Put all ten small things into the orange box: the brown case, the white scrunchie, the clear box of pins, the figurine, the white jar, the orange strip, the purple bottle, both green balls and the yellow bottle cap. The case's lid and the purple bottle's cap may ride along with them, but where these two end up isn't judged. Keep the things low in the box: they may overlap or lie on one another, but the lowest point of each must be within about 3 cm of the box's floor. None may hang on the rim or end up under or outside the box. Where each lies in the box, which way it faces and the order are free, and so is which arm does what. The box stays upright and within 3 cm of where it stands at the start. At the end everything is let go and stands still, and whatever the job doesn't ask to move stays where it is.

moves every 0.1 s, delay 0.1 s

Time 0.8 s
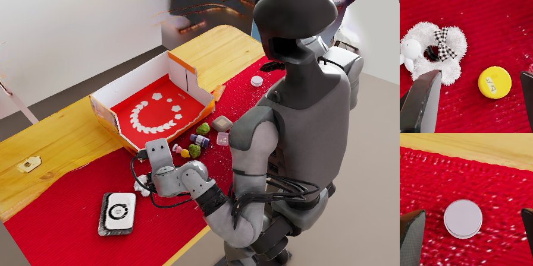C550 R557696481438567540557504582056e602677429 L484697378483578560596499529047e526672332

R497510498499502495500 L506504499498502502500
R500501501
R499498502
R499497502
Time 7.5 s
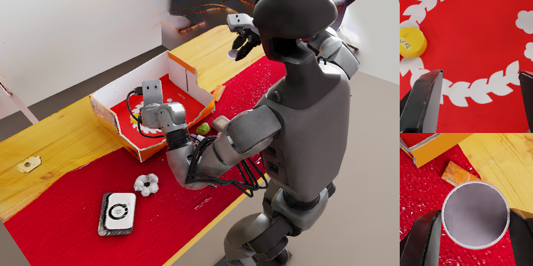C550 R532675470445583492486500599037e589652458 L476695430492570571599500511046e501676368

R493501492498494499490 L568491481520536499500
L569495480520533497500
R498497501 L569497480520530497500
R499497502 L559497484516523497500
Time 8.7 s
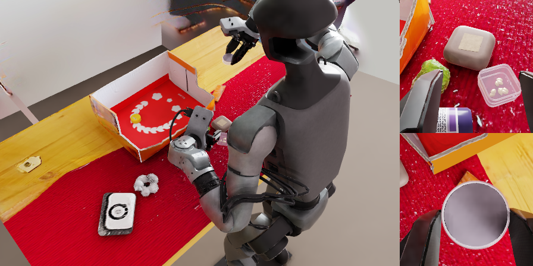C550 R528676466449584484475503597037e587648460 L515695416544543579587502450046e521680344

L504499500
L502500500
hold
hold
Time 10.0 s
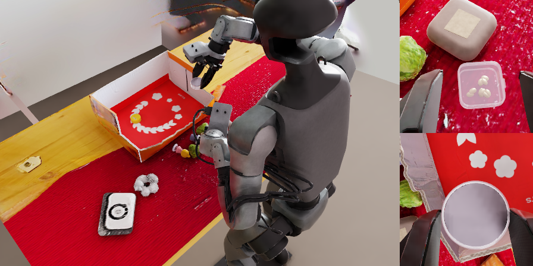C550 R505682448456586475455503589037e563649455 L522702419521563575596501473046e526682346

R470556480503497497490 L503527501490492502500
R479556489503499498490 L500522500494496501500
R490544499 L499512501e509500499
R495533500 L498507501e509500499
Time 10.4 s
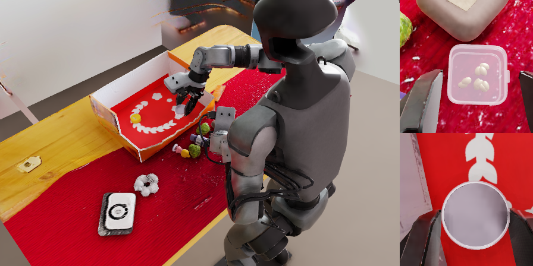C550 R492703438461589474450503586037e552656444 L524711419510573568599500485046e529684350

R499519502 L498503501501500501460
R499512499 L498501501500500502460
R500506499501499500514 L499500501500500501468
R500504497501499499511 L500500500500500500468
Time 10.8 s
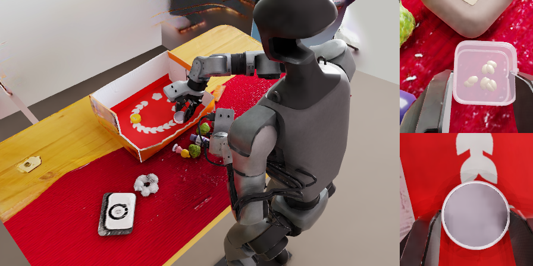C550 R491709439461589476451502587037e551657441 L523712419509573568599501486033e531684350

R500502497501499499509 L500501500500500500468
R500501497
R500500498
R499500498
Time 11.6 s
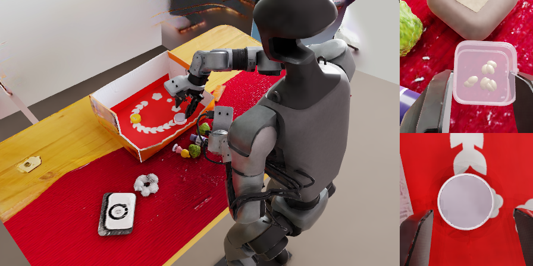C550 R493704442463590476447501585047e553655444 L522708419509572569599501485033e529685351

R556461520506471492500 L491472498504503499490
R563476520508471489500 L487475499504501500490
R556498533510479489500 L482475501506501500490
R546512545511486489500 L478473504509501500490
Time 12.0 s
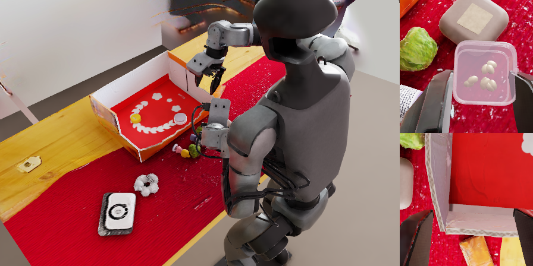C550 R512691452479595476425500566047e564647456 L520699419515569571598500480033e527685355

R526518545508493493500 L483481503507500500490
R514516541504497496500 L491490502504500501490
R505510523e497496500 L498496501
R503505512e499495501 L499497501
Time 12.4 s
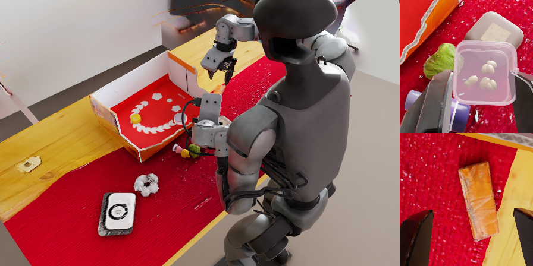C550 R521696466489598483419501558047e570646458 L515694419515565575598500481033e525686357

R501501502 L499497501
L499497501
L500498501
R499498501 L500498501
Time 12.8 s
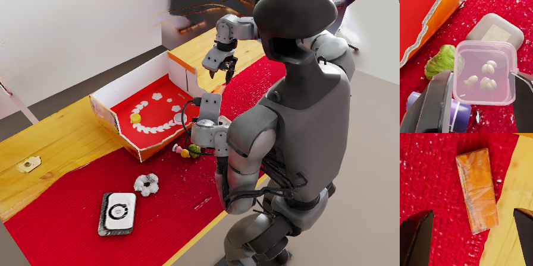C550 R522697467490598483418502557047e569645458 L515694420515564575598501480033e525686357

R499498501
R500498501
hold
hold
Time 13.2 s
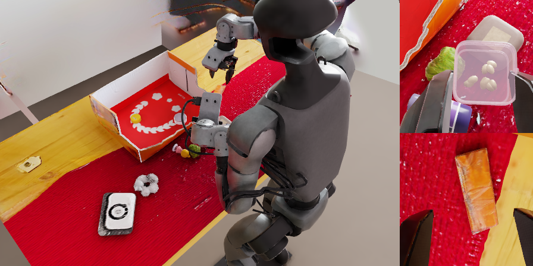C550 R522697467490598482419502558047e569645459 L515694420515564576598501480033e525686357

hold
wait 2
R499511503503495498500 L487496499
R498522506506491496500 L474492499
R500534509510485494500 L451493504500496500490
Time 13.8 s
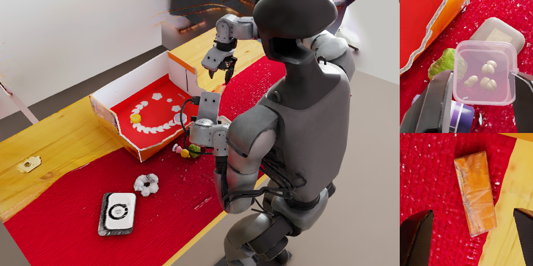C550 R521697467489598482418502557047e569645458 L514693420515563576598501480033e524686358

R502538512513483494500 L437497509499492498490
R504534509509488495500 L431504519499485498490
R505528507505494497500 L431511525498479497490e475491526
R505518505502498498500 L436521533497475497490e485492533
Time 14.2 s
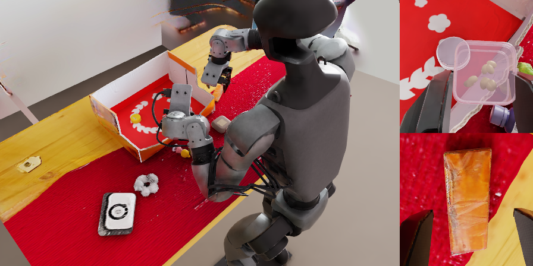C550 R520708469496600492409500542047e563649455 L496689424510561579599503486033e514684364

R505511503 L441527537496474497490
R504506502502499498460 L450534539495477497490
R504504501501499498460 L455538538494481498490
R503503501501499499467 L467539530494488499490
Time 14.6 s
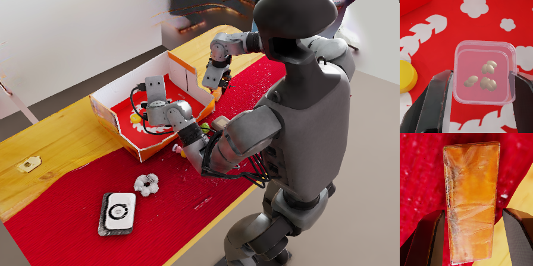C550 R520712470497600493409500542033e562651454 L476695438488562577599500515033e511681379

R503503501501499499474 L477537523496494499490
R503503500501499499474 L487529514498498499490
R503503500501500498474 L493521511
R504494498499500499490 L497512508
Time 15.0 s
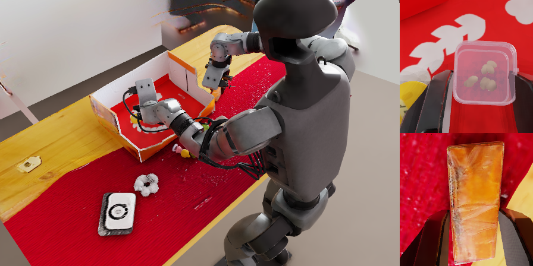C550 R520712470497600493409500541027e562651454 L467707447481566572597500526033e510677387

R504485496497500500490 L499506506
R503467490492501503490 L500502504500501501514
R498454483488503506490 L500501503499500500511
R493446479483509510490 L502488499499501500509
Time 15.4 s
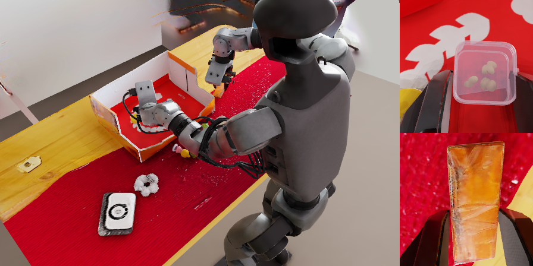C550 R523707470497599490409502542027e566648456 L466711448481566573597500526038e509677388

R488445475479514513490e518477510 L503473495499502500500
R484450475478521514490e516480508 L513457481497510501500
R483456475479524514490 L523455466494517500500
R482468477484522512490 L536462454489526500507
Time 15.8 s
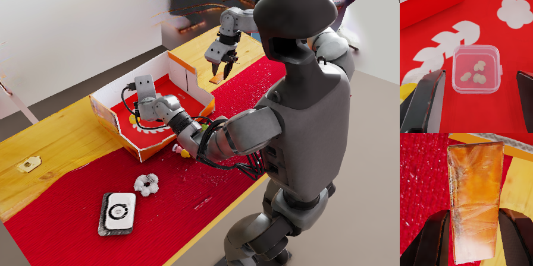C550 R521690464481594472419501558027e572641460 L468701444485568572598500520043e507677385

R483473482489519510490 L546471452487531499507
R488483488494511506490 L551484451483533501500
R494490494497505504490 L551492451482534502500
R497494498499501502490 L551501451481532504500e480476459
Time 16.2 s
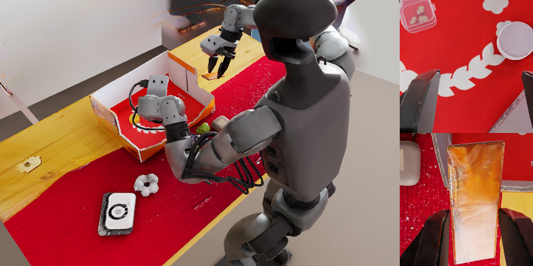C550 R517684458467588467431502572027e575640461 L480692428506577563599502488049e499675371

R497494499 L553508451481531504500
R497495499 L547515463486524503500
R497495499 L537519474490517503500
R497495499 L519513488496508502500
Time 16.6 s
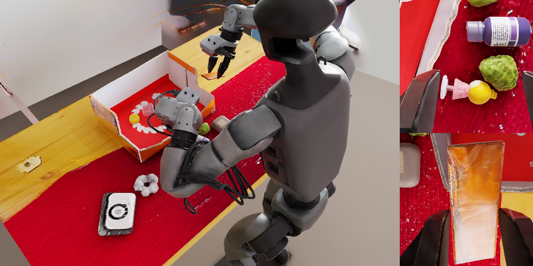C550 R516683458466588467432502573027e575640461 L500694411523590538586500449049e494668358

R498496500 L503506495498501503500
R499498500 L494501499499498502500e497495498
L493501500499497502500e496494498
L494500500
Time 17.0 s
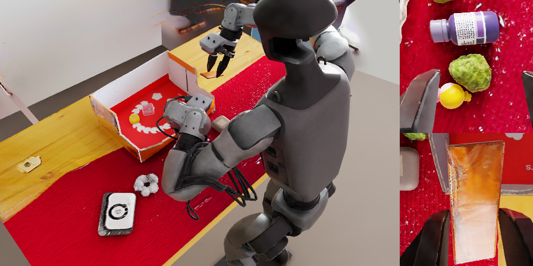C550 R516682458465588466432501573027e575640461 L504697408523591534583500445049e495668357

L495500500
L495500500
L495500500
L496500500
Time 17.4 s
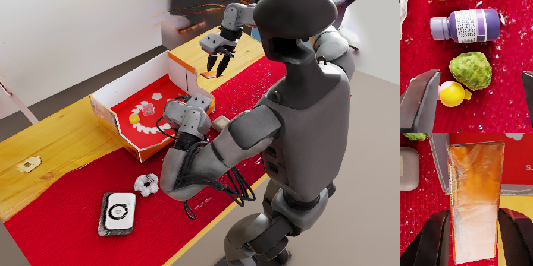C550 R516682458465588466432501573027e575640461 L504697408523591534584499445049e494667356

L498500500
hold
hold
hold
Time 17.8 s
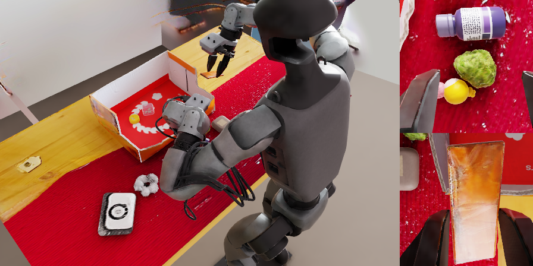C550 R516682458465588466432501573027e574640460 L503697408522591534584500446049e494667356

R492502491499504501490 L500506500498506502494
R485503483499508501490 L500512499495513503494
R472507475497519504490 L501519498492523507500
R464510473496528505490 L502522498489529509500
R463515475497533503490 L502524497490529510500e488484510
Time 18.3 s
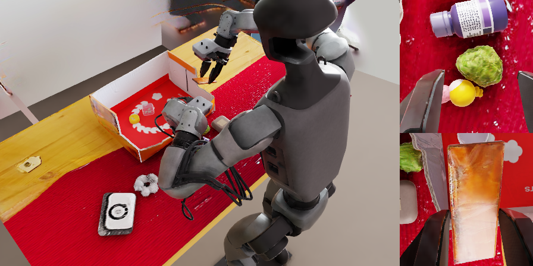C550 R508684451458585469442501581027e570643459 L502700408522594525574501433044e493666357

R467520482500535499490 L501526496491527510500e489485510
R477530493503535491490 L504526493493518505500
R485539500504535485490 L505525496495511502500
R496542509504530482490 L502516498498504500500
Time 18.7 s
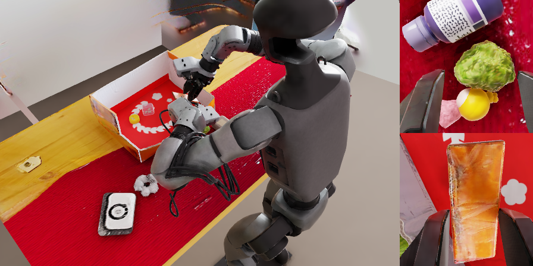C550 R496692441451586485477504597027e557653449 L501708408516598512553502415044e490662360

R504542513504524482490 L502511499
R509534517504516487490 L501505499500501500460
R508528512504509492490 L502502500500501500460e497496502
R505517510504504497490 L502501500500501500471e497495502
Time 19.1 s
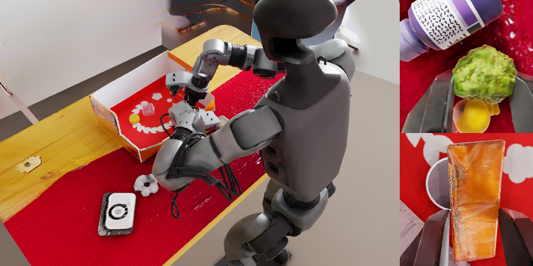C550 R496704443465593497503505600027e549655440 L501711408516598510551501414030e490663360

R503511504503501498490 L503501499499500499471
R501505503503500499514 L504501499499500499471
R501503502502499499511 L502501499
R501502502502499500509
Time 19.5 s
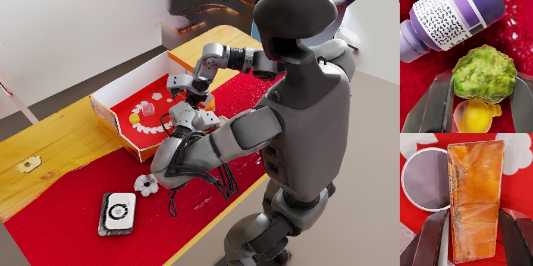C550 R497708445467594500508503600032e549656439 L501712408515598510551501414030e489661361

R500501501
R500500500503498500500
R500500501503498500500
R500486501502495500500 L501492502
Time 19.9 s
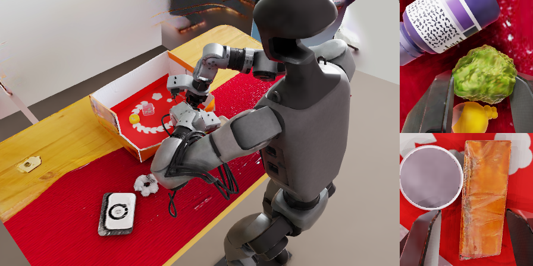C550 R497708445467594500508503600037e549656440 L502712407516598509551500414030e489661361

R501472501501492500500 L503484503501499499490
R506460498500480503500 L505472504502495497490
R511456493499469505500 L506464505503491495490
R521462490498462508527 L504464508504488495490
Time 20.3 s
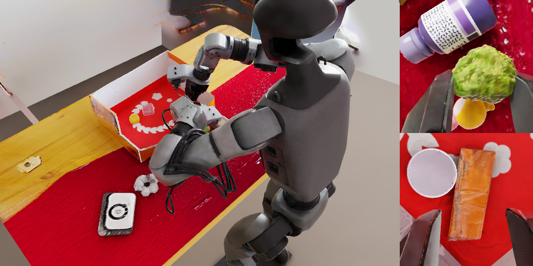C550 R498698448464593498494500600037e551652445 L503706409517598512553501415030e488660362

R525469482495459509527 L501468508504487495490e494486505
R539479478492463512515 L499481505503491496490e495488502
R550485476490467514500 L500492501501496498490
R555501474490483515500
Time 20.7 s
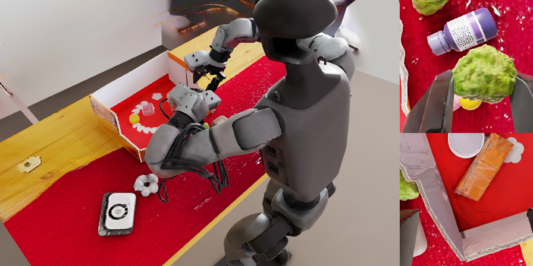C550 R510689447459589478454501589063e568646457 L504696411521596517562500422030e487656364

R550510473491495516500
R532519477494502513500
R515520488499504510500
R501511495501503507500
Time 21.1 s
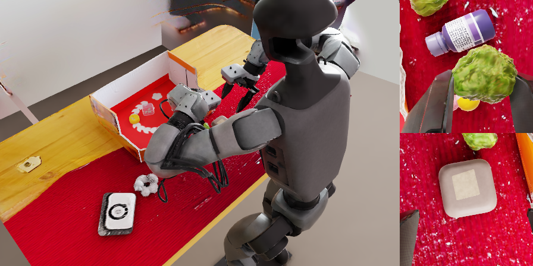C550 R528696438451580465448505585063e591653457 L504696411521596518562500422030e486656364

R499504501502502503500
R498499502
R499500502
R500500502
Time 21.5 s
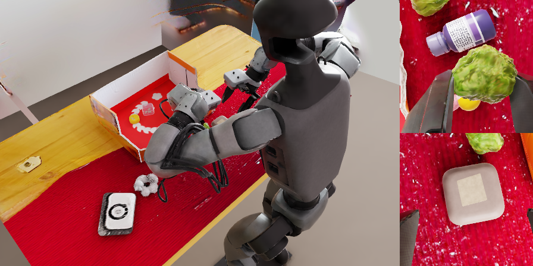C550 R528698437448578466449502586063e594655456 L504696411521596518562501422030e486656364

R500500503
R500500503
R500500502
hold
hold
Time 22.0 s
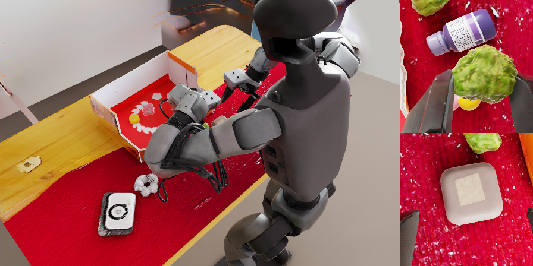C550 R528698437447578467449502586063e594655456 L504696411521596518563501422030e486655364

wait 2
R497510499499499501500 L491492508500496499490
R493519497 L482484516501492499490
R489529494499496502500 L465475527502480498490
R488533492499495502500 L454473532502470496490
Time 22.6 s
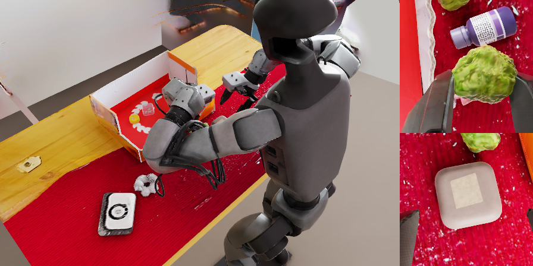C550 R527701437446578467450502586063e593656455 L501693414519596520566502425030e486654365

R491529494500496501500 L450498530501463497490
R494523495 L452526524499461498490e505511522
R497513496 L465547514497471500490e509523516
R499507496 L477553506496480500490
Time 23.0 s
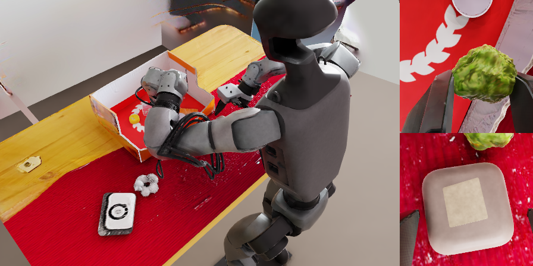C550 R523710436447577465447502585063e590661453 L486691424513595528589501454030e486653374

R500503497500499500460 L489544502497491501490
R499501497499499500460 L491530503500496503490
R499500497499499500460 L494516502
R499500497499499500460 L498510502
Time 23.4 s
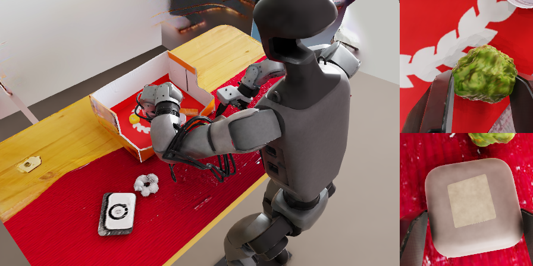C550 R523712436447577464446502584053e590662453 L480708425508597525596499471030e489661376

R502493498500499500460 L499503502501500501514
R504486500 L500501502500500500511
R508473503500501500490 L500486500501500500508
R508464504500503500490 L501471498502499499500
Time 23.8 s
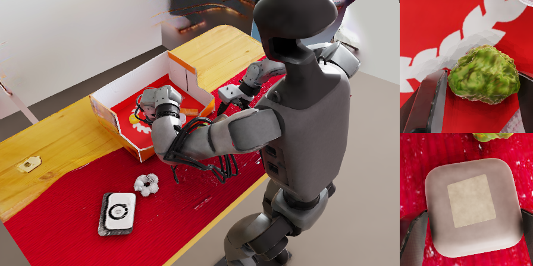C550 R524710436448578465446502584053e591661453 L480710425507597525596500472040e489661376

R509464503500503500490 L492456485506496499500
R507469501500502500490 L484450472508492498500
R504481500 L476461454502490500539
R501490499e502501499 L477476445495491500539
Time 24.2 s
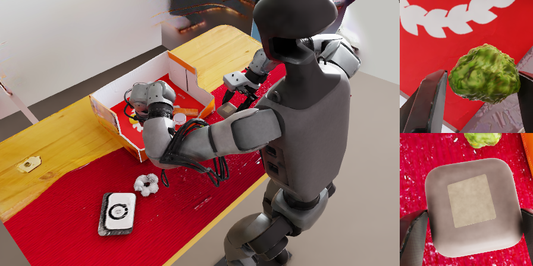C550 R527701438447579467449502586053e594656455 L475698419504596529598502479040e486656370

R499496499e500504498 L487497438486494501525
R499497500 L496510435480496501507
R499498502 L509516448483499501500
R499498500 L515518458487499500500
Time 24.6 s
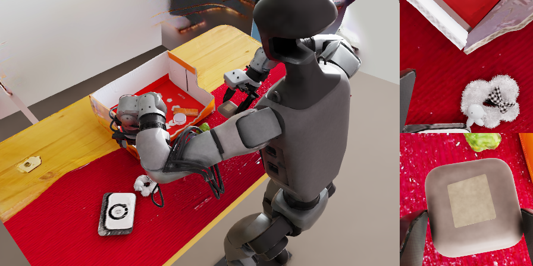C550 R528698437447578467450502586053e594656455 L468694398500599516599501489079e486649356

L512510480495500500500
L504501494
hold
hold
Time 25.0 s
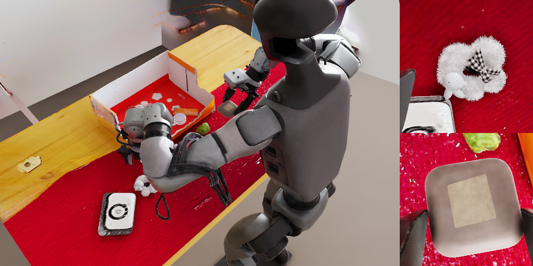C550 R528698437447578467449502586053e594656455 L472698388501600505599499489079e488649351

hold
hold
hold
hold
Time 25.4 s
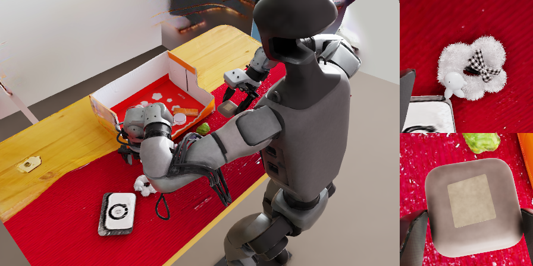C550 R528698437447578467449502586053e594656455 L472698387501600505599499489079e488649351

hold
R494490497500502501490 L498509494499499500500
R487479494499503501490 L496517488
R467472493498504503490 L495526486498498501500
R452473495497504503490 L494530489498498501500
